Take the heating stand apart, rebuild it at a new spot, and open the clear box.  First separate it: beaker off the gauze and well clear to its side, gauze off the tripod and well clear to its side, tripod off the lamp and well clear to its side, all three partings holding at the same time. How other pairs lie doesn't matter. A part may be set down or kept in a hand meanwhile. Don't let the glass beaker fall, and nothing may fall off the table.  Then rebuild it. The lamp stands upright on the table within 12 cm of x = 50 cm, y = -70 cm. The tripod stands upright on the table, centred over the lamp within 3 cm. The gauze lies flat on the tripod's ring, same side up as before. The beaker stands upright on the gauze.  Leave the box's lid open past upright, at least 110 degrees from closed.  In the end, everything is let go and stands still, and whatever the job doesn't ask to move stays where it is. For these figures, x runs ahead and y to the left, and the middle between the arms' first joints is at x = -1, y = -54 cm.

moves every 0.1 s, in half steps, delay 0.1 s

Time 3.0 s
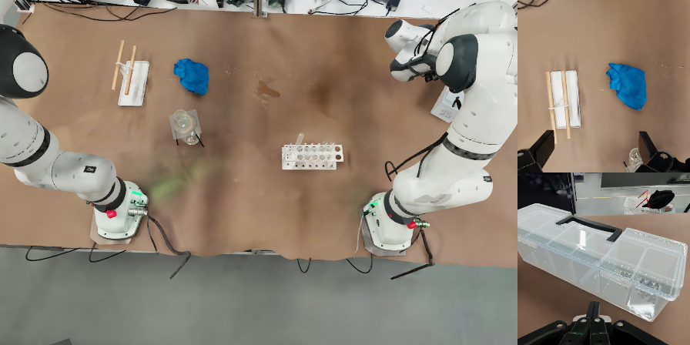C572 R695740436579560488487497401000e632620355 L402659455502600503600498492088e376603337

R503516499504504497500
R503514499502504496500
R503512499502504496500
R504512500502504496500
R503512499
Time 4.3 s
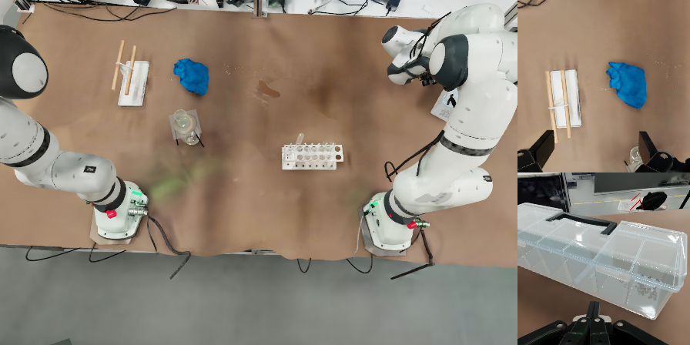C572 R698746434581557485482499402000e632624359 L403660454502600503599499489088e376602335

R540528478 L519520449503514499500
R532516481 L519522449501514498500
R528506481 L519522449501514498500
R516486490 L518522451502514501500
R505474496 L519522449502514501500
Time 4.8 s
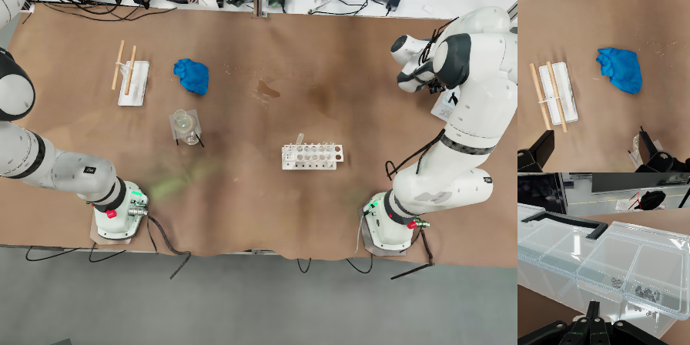C572 R707750429580557484481499402000e635624359 L408665441502600503597499476088e375600323

R498466499 L519522449501514498500
R500468496 L520522452501514498500
R504468493 L518522451503514499500
R507464490 L519522449503514499500
R512462486 L519522449501514498500
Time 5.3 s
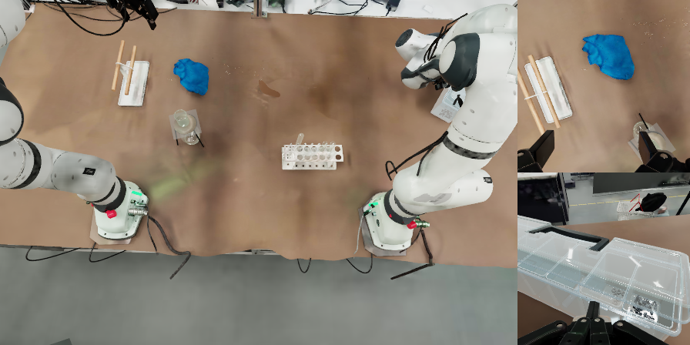C572 R708742429581557485482500402000e635620355 L413671428502600503593499464088e374599312

R516462481 L518522451500514500500
R524460479 L520522452502514501500
R530458477 L521520450503514499500
R534456473 L519520449501514498500
R536458469 L518522451501514498500
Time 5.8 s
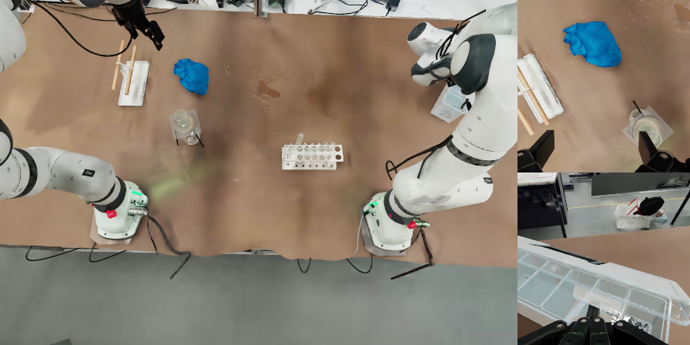C572 R713732424580557484481499402000e637615347 L418677415503600503587499451088e372599301

R541464467 L520524452501514498500
R546468467 L519522449503514499500
R548478464 L518520448502512501500
R549484462 L519520449502512501500
R550496463 L520522452501514498500
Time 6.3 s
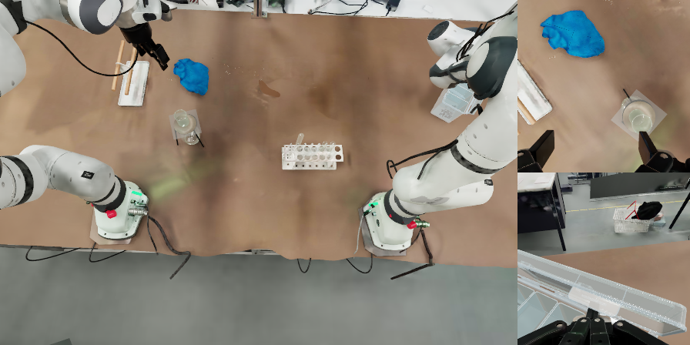C572 R725724416580557484481499402000e640610339 L422682402502600503581500441088e369601291

R552502464 L520522452501514498500
R550514465 L518522451501514498500
R547520466 L518520451501514498500
R526514480 L510512471501508498500
R521518486 L508512475502506501500
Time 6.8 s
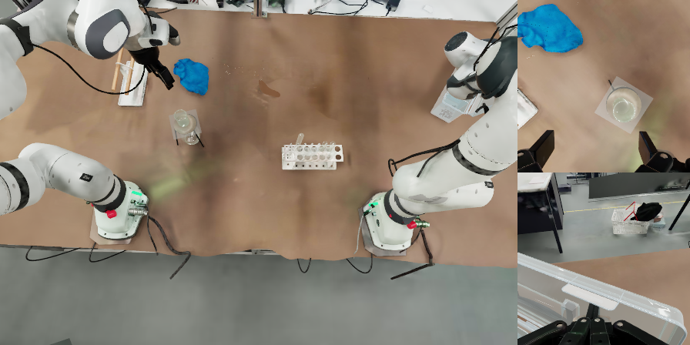C572 R737726406580558484481499402000e643609337 L427688390504600503572500431088e366604284

R520520488 L511512474500508500500
R527526482 L514514469500508500500
R520518488 L507506481
R508506497 L506506485501504498500
L508508484501506498500
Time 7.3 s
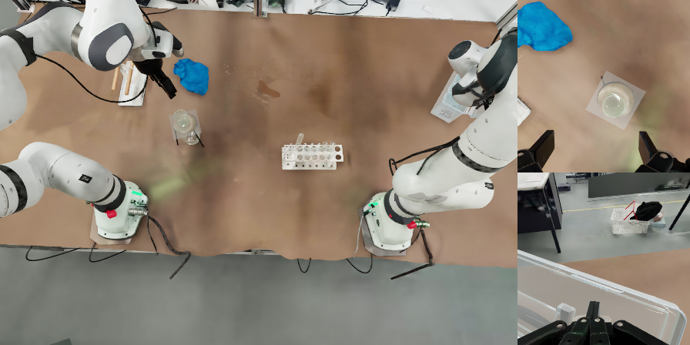C572 R742730403580558484481499402000e645611339 L429690384503600503569500427088e364605281

R503502499 L507508481
R503502499 L506506485502504501500
R503504499 L506504488
R503504499 L506504488500504500500
R504504497 L506506488
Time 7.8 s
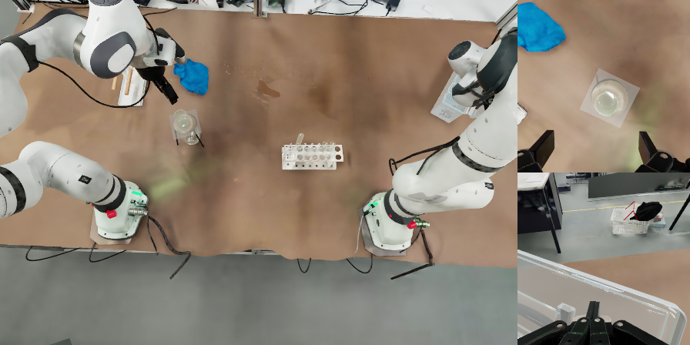C572 R742731403580557484481499402000e645611339 L431692380503600503566500424088e362606279

R503502499 L503504490
L502502496
L501498498
hold
hold
R489482503501500498530 L503522499501502498488
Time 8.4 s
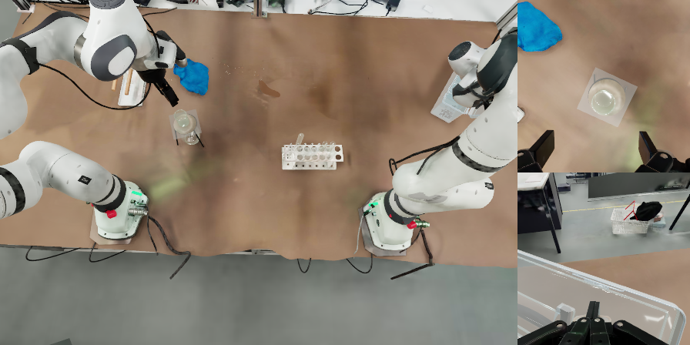C572 R743731403580557484481499402000e645610339 L431692379503600503565500424088e362606279

R477462506500500500530 L504546500501502498488
R461444505500500500527 L506568501501500498491
R455442500499500502518 L507570504
R452450502498496504509 L508570502
R448454505497494505500 L508570502500502500500
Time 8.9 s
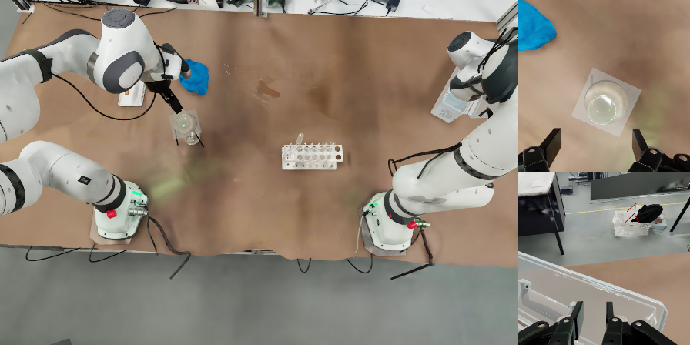C572 R735720405581557486483500401029e642606331 L432706379504600503565500424076e363605282

R469474500498496504500 L506542501
R469482500495494504500 L505534503
R464488504495490506500 L504534500
R456480507496490507500 L504548500
R475488496497496505500 L505530503
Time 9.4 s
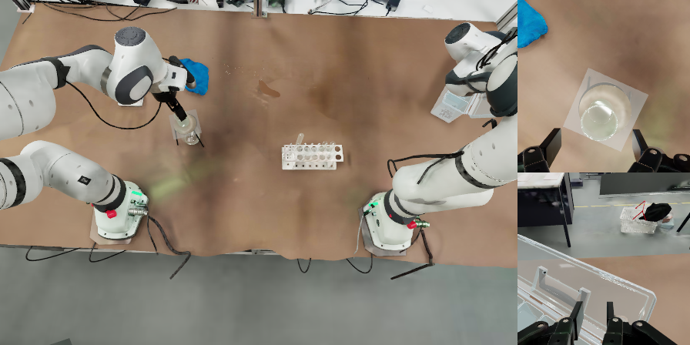C572 R725713407579560491491497400030e640603323 L432718379504600503564500423076e366602287

R481498497497496505500 L504516502
R479500502495492504500 L503516499
R474496502497492505500 L503522499
R481494497498496504500 L504520502
R485496499498496504500 L504514502
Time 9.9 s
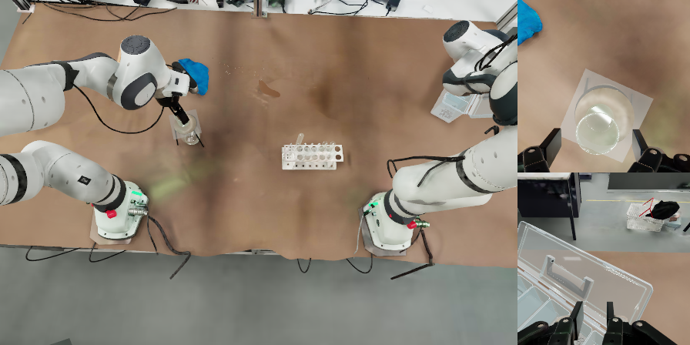C572 R720712407578563494497494400030e639602318 L433724379504600503564500423076e369601291

R484498501498496504500 L504514500
R482498500497496505500 L503516499
R485498499497496505500 L502516501
R489498499 L502510501
R495500497 L502504501
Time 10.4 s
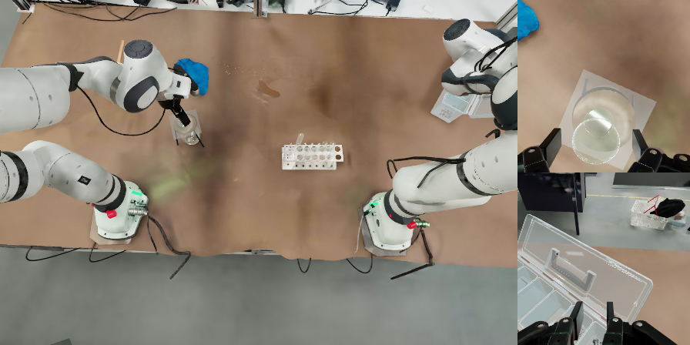C572 R717711408576565496501493400030e639601316 L433727379504600503564500423076e370600294

hold
hold
hold
R476496503497492505500 L502500501500500500460
R453494508494482508500 L502500501500500500460
R435494509494478512500 L500500500500500500460
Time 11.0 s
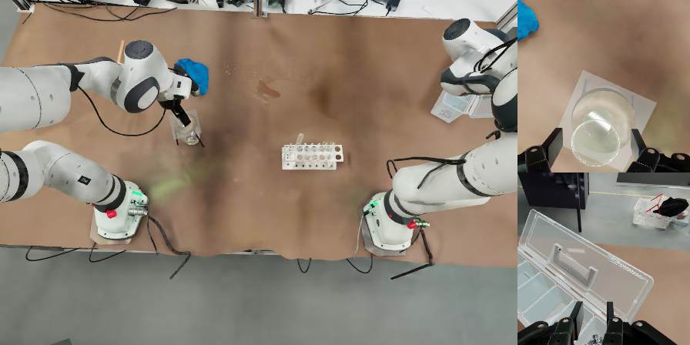C572 R713711409575567498505491401030e638601314 L433727379504600503564500423069e370600294

R434496506493476514500 L500500500500500500460
R434496511492476516500 L500500500500500500460
R432494510491476513500 L500500500500500500460
R429494511491474513500 L502478501500500500460
R431496512492476516500 L504456500500500500460
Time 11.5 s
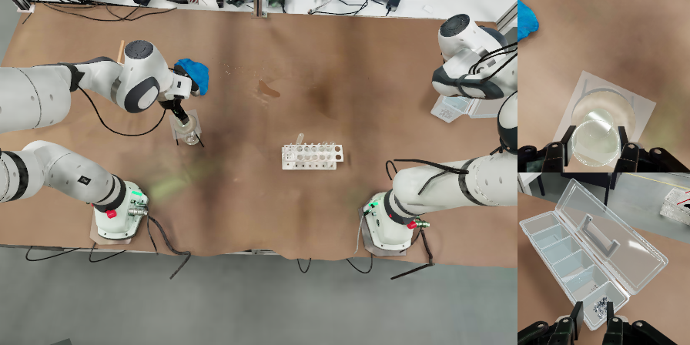C572 R695709412565575509530486406030e637600304 L434727380504600503564500423047e370600294

R434496511492476516500 L530456498
R433496513491476513500 L553474498
R429496511491476513500 L572498499
R432494510492476516500 L572504501
R432494510492476516500 L569504502
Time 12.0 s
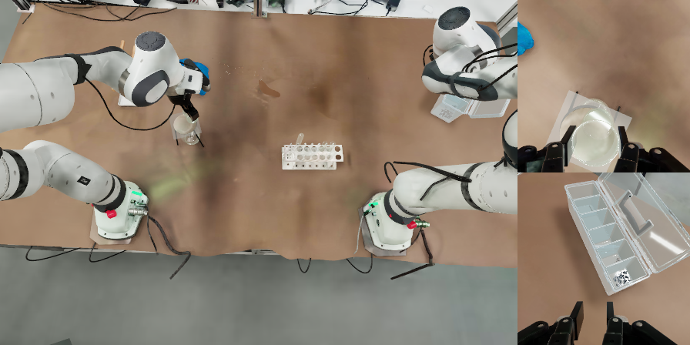C572 R677708415552584516553484416030e637600298 L445720379504600503564500423047e372600296

R433498508492476516500 L570502500
R430498509492476516500 L571502503
R432496510492476516500 L571504503
R432496510493476514500 L569504502
R432498510493478514500 L568502503
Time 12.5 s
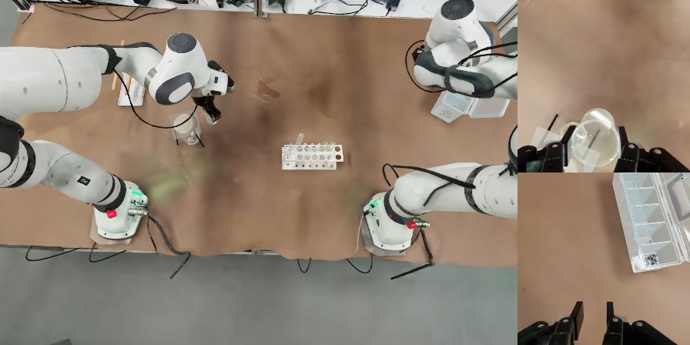C572 R658707418535592520572487432030e639600295 L464721379504600503564499423047e380599308

R432498510494478517500 L568502503
R432496510494478517500 L571504503
R431498507494478517500 L569506502
R429500506494480517500 L568506503
R431500507494480517500 L563518503
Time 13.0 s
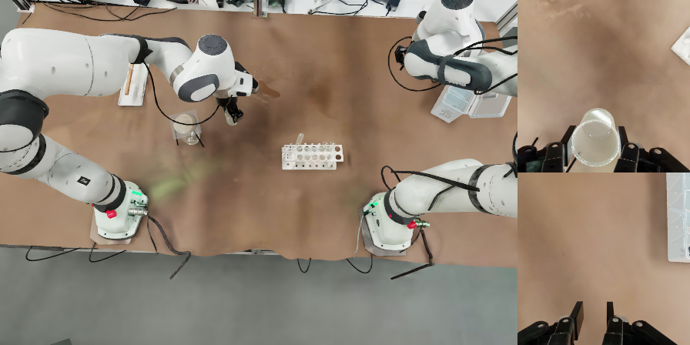C572 R639707420517597520586495450030e640601296 L482722379505600503564499423047e389601321

R434500511494480517500 L562528502
R430502509494480517500 L551546501
R431502507494480517500 L543554504
R431504507494482517500 L524564506
R433504508494482517500 L515566506
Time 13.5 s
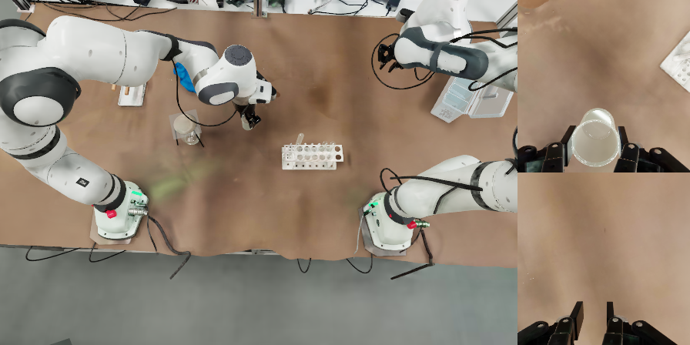C572 R620707421499599516594507467030e641600300 L496733378504600502564499423047e398607335

R431504507494482517500 L504568505
R429504506495482518500 L503570504
R432504506495482518500 L500572504
R432506506495484518500 L500570504
R436506506495486518500 L500552504
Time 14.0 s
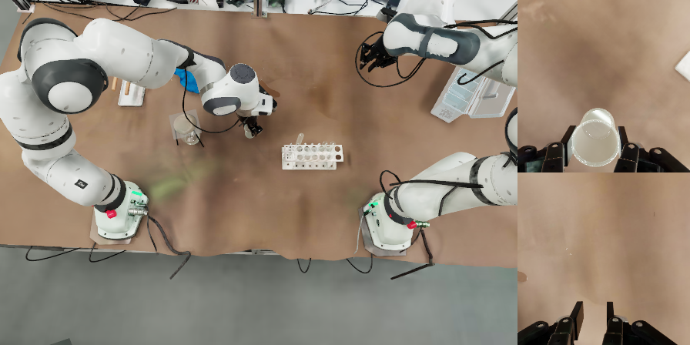C572 R602708422481598510596521483030e639600306 L497751378504600502564499423047e405613344

R447504507497488514500 L500530504
R461504505496490512500 L500516504
R479502502497496505500 L500510504
R482502504498496504500 L501510503
R480502503500496504500 L500506504
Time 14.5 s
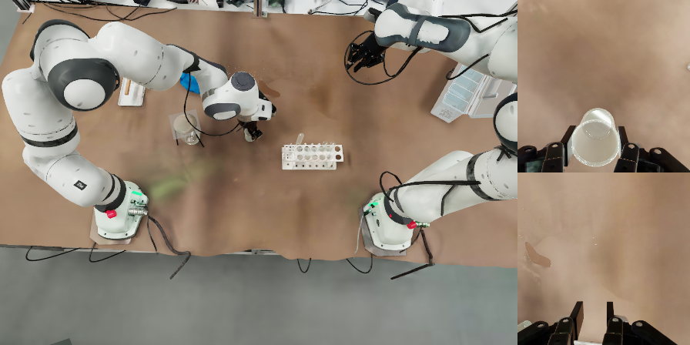C572 R590709422471595505595530491030e635601311 L497757378504600503564499423047e408617347

R476502503499496506500 L498504504
R485504503499496506500 L499504502
R487502504 L499506502
R487502503498498504500 L499506502
R485502503498496504500 L498506504
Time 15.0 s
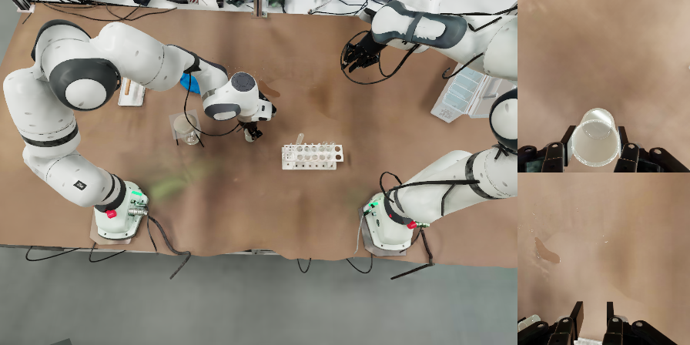C572 R586709422466594503594534493030e634601313 L497758378504600503564499423047e408617348

R487502504 L500504504
R494502504 L501504503
L501502503
hold
L498502504
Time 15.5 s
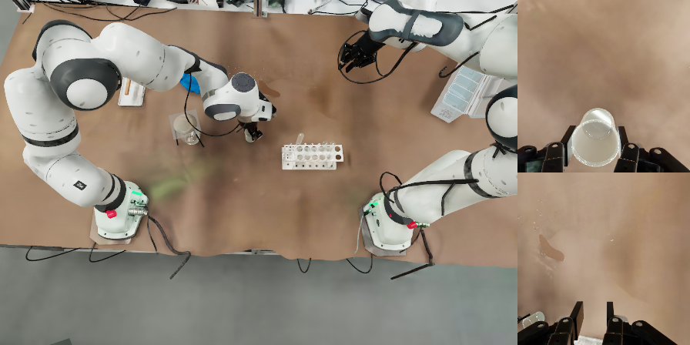C572 R583710422465594502593535495030e633601314 L497759378504600503564499423047e409617348

L498502504
L498502504
hold
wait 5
R477502502498494508500 L500500500500500500528
R453504500497490514500 L500498500500500500528
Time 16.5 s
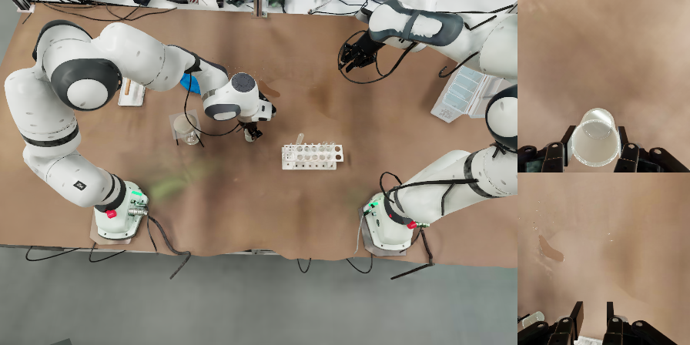C572 R583710422464593502593536495030e632601315 L497759379504600503564500423047e408617348

R434508502495488518500 L500476500500500500528
R430510500497486519500 L500452500500500500521
R428508499496486521500 L496430498499500502512
R430508500497486519500 L493428496
R428506499497486519500 L491432495
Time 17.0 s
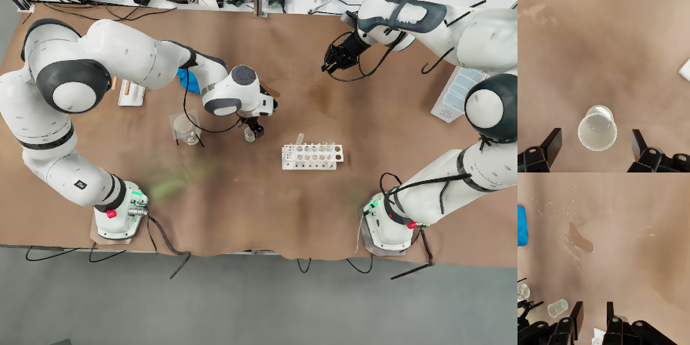C572 R566712422449586494586551504030e625603321 L497749379504600504564500423076e405613344

R427506498494488520500 L491432495
R429508497494488520500 L482430495
R430508500496486521500 L473432495
R430508500496486521500 L460440495
R430506500496486521500 L454446494
